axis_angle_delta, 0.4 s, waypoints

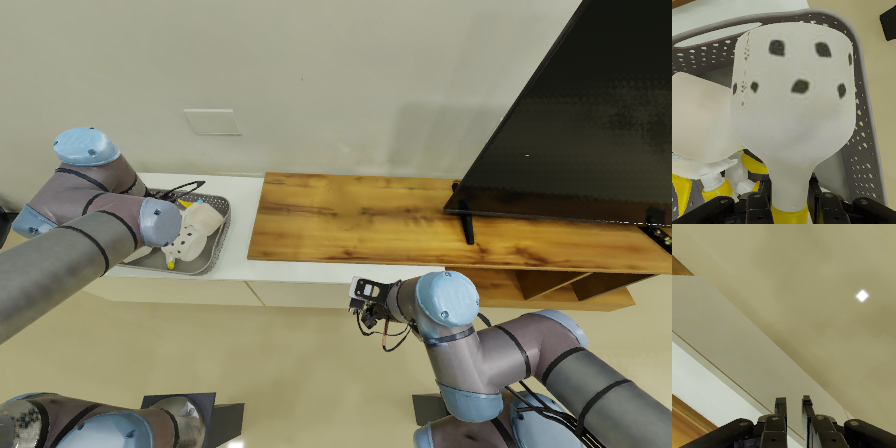R 248 -112 522, 24 20 -95, -66 75 -1, 14. L 458 445 556, 8 16 -98, -91 42 0, 30. Camera 75 1 1177, 53 -4 -85, -4 -100 2

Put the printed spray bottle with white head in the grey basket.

right gripper: 1.4
left position: -0.1 0.0 -6.4; rotation: -0.61 0.72 -0.34 0.2; gripper: 1.0
